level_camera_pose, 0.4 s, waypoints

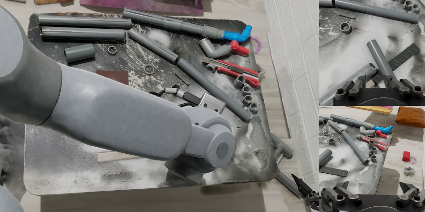R 504 742 190, -30 59 75, 93 1 36, 97. L 234 790 252, 20 94 29, 90 -5 -44, 32. Camera 863, 20 90 38, 98 -22 0
R626686298470559575593501536097 L558697313520594529590495456032

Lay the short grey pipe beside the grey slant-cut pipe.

L566697312511593534599491492036
